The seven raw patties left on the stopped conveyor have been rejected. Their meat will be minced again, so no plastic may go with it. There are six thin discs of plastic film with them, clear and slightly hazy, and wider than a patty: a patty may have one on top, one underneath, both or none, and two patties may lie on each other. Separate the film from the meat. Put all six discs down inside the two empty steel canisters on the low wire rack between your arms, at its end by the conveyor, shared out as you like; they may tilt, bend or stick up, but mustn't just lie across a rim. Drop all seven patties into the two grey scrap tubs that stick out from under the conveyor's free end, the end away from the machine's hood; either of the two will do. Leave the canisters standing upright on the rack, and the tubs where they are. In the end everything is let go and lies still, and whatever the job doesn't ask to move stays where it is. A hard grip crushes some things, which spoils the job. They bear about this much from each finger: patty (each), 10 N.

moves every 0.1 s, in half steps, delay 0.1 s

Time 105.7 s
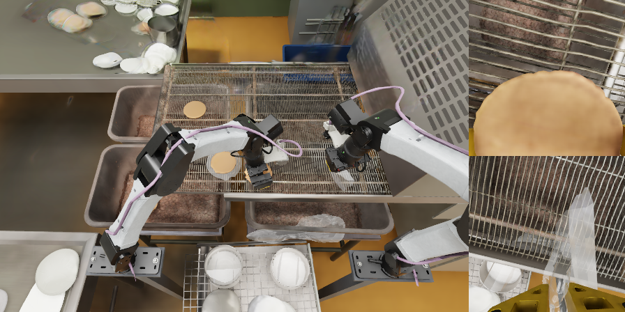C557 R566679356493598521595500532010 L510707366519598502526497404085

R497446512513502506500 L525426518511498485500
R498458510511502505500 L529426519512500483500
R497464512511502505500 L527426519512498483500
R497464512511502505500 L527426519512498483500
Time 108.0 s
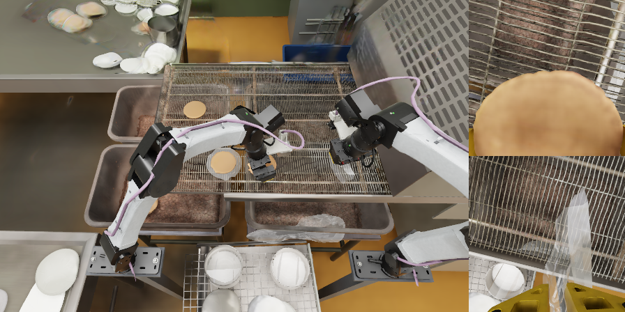C557 R565670357489595528595501532009 L513698368524597506527500404085

R456510397496470498500 L389490503501480498500
R448520367495464496500 L360472509504474495500
R446522357495462496500 L350466512504470495500
R447532354495460496500 L344474506503470497500
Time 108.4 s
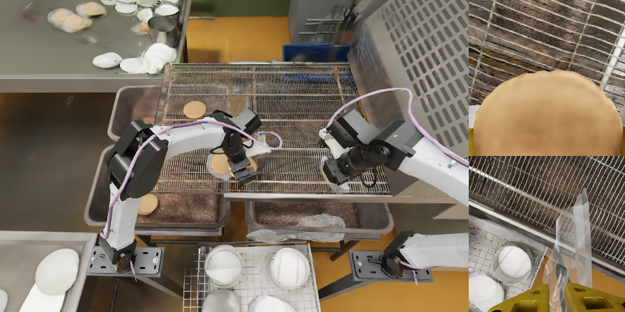C557 R556668341483595527586501550009 L494700368522597508537499407085

R448542356496460494500 L341486503501470498500
R454568363497458492500 L342490501501472498500
R458588374497456492500 L343490502503474499500
R469618398499454493500 L346490501503476497500
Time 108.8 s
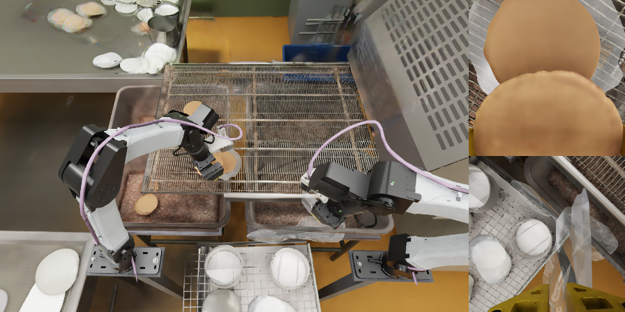C557 R544675314474595519565502576009 L463697370519597513558499419085

R480640417499452493500 L347492499503480497500
R500664445499452487500 L350492496502480496500
R516678464499450482500 L351494495502482496500
R527686475500446480500 L353498491500484496500
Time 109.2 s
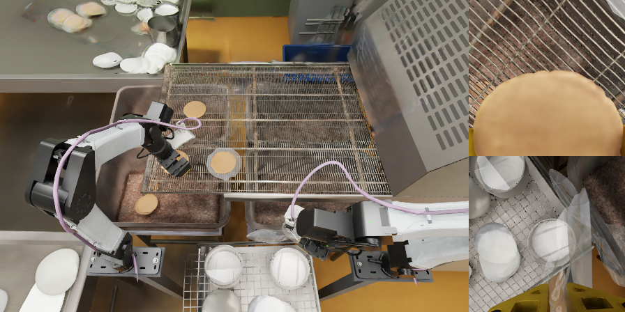C557 R537696305466593515546503589009 L434696372516597518573501432085

R532686473499442482500 L354504487500486496500
R539680476497446481500 L359512487500486496500
R546674477496450479500 L362518486500486496500
R549654485496464479500 L382524489500490496500
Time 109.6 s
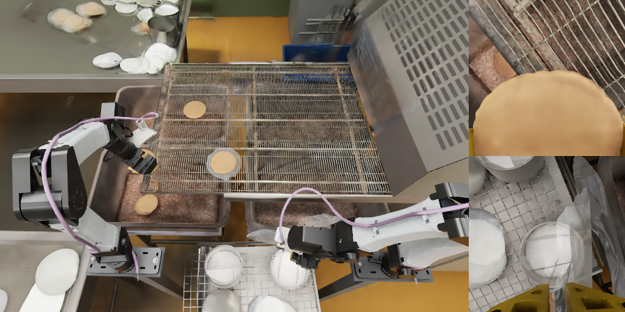C557 R534723303464593509523500597009 L407696372512597522584501446085

R550638487496476480500 L401534491498494495500
R549622489494486484500 L436530495501500494500
R547618488494492484500 L459518503502502495500
R548608476494494484500 L485504509504506495509
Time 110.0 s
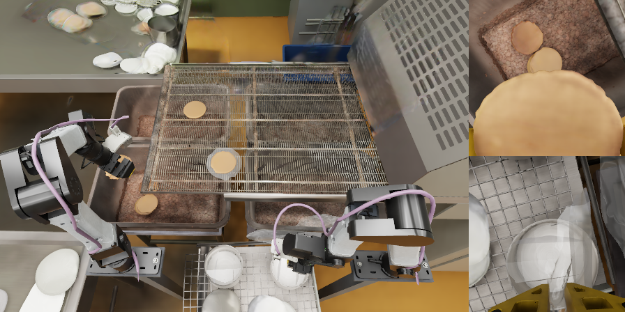C557 R535743303465594507516499599009 L392701369511597520588500453085

R540596465493494486500 L498500510504506495509
R517572448495496491500 L501496513506506496506
R506556433496498494500 L501496513506506496500
R504548432495502496500 L501496513506506496500
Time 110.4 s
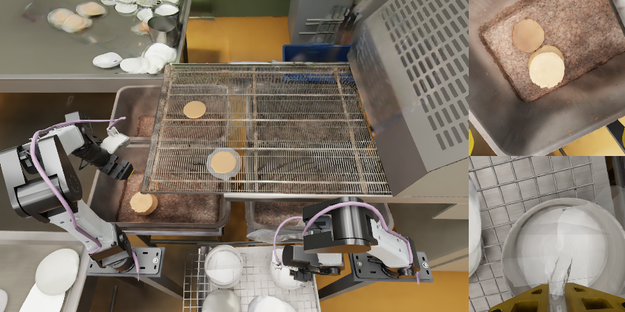C557 R537755296469595503511500599009 L391702369512597519588499452093

R507548442498506495500 L501496512506504496500
R514552473499508493500 L500498509503504497500
R519554497500508496500 L502498505
R525552513501506494500
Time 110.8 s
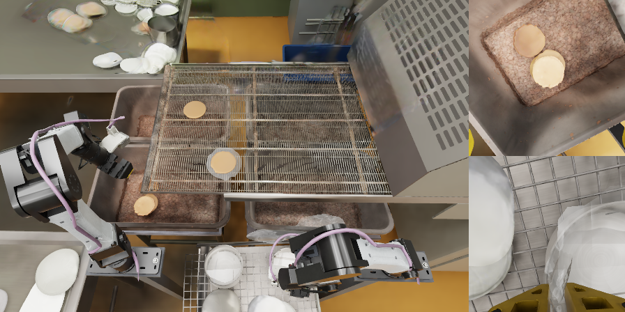C557 R534762289468595502511502599009 L391701370513597521587499450093

R529546518501504492500
R526532516501502492500
R524520511
R524514506501500494527
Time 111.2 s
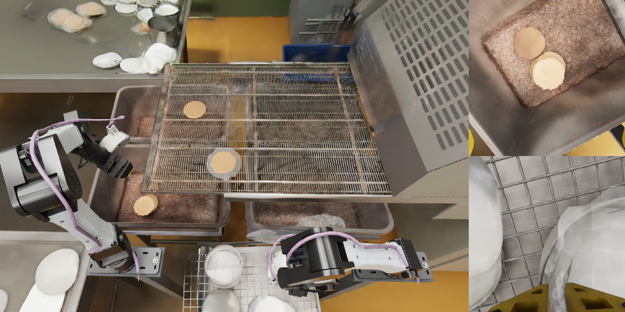C557 R535766290469595503514501599009 L391701371514597522587499450093

R526512505501498494527
R526512505501498494515
R526512505501498494500
R524510504
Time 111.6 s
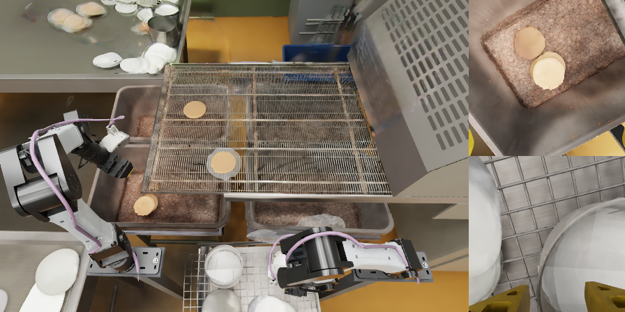C557 R536767290469595503514501599035 L391701371514597522587499450093

R519506502
R514502502
R511502500
R507500499
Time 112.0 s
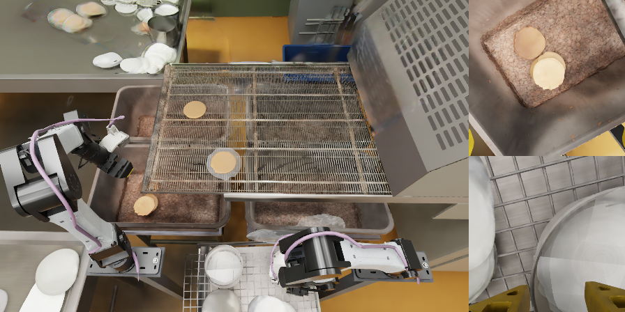C557 R537768291470595503513501599035 L391701371514597522587499450093

R505500498
hold
hold
hold
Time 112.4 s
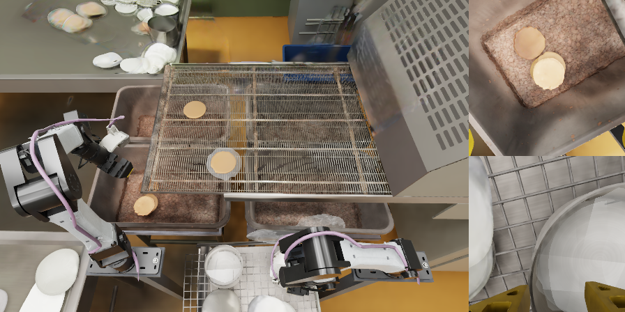C557 R537768291471596503513500599035 L391701371514597522587499450093

hold
hold
hold
hold
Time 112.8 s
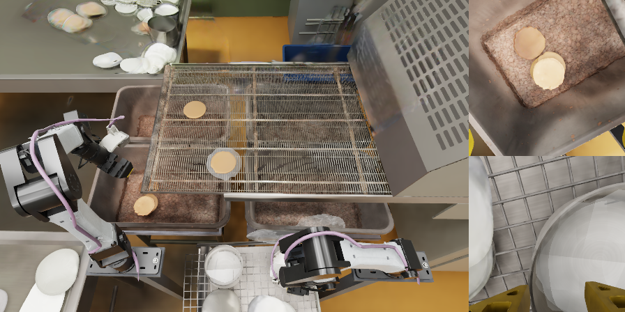C557 R537768291471595503513500599035 L391701371514597522587499450093

hold
hold
hold
hold
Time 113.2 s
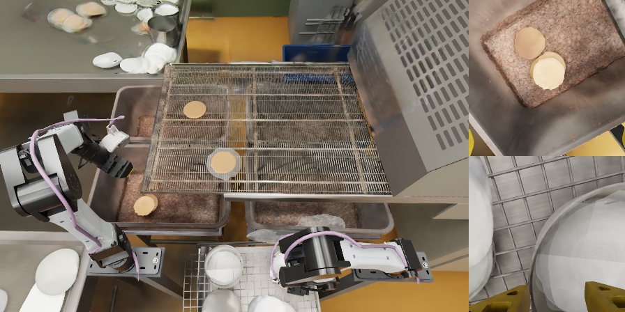C557 R537768291471596503513500599035 L391701371514597522587499450093

hold
hold
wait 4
R498486499 L511496500
R498472499 L523490502
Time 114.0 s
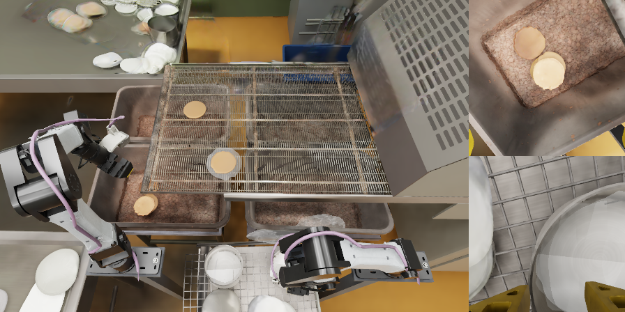C557 R537768291471596503513500599035 L391701371514597522587499450093

R496430500 L556474503499502502500
R481390498 L585456505499504502500
R469358497500500511521 L613446511503504503500
R466346498499500513521 L624444516505500504500
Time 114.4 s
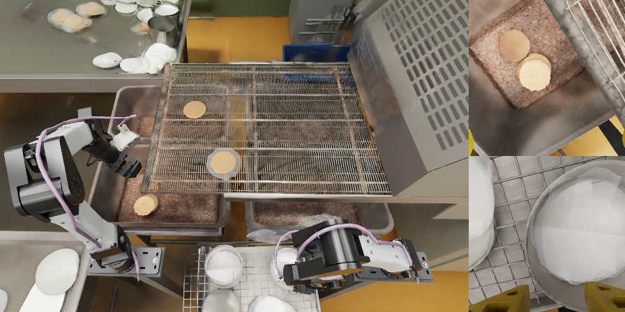C557 R542754291476597504513499599046 L405698371515597517583497444093

R468360499499502513538 L634458514502498505500
R470376498501500513529 L636472510500494504500
R478414499500500511523 L636482510500492504500
R480438500500500509511 L636490510500492504500
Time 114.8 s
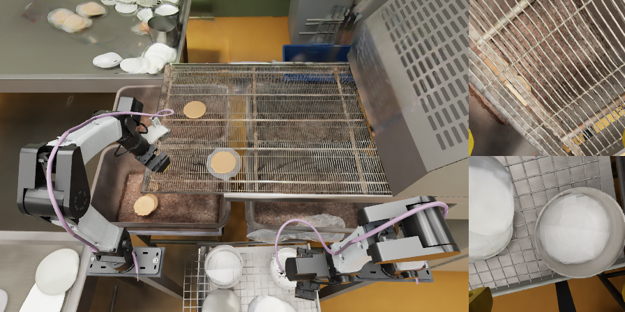C557 R540735291474596504513500599086 L427693373515598516579498439093

R485464500499502506505 L634500510498492505500
R483478499499500506500 L635504508496492505500
R481482498499500508500 L634506510496492505500
R481484498499500506500 L633506511498492505500
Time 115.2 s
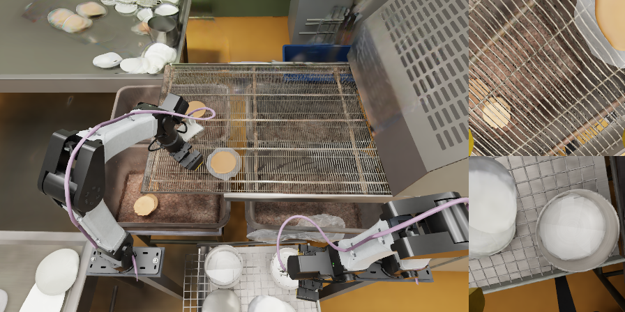C557 R540731291474596504513500599094 L456693374514598513576498435093

R481484498499500506500 L614510510499492506500
R481484498499500506500 L597512509500492504500
R481486498499500506500 L562512508500492504500
R485490500 L539510506500494504500
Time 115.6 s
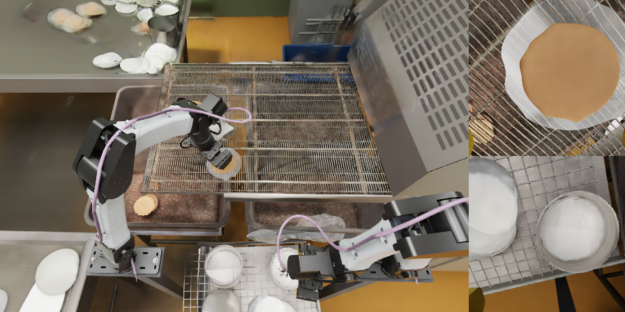C557 R539730291472596504513500599094 L475695375513598512575498434093

R487494499 L515504505501494503500
R494496499 L505502502503494503500
R496498500
hold
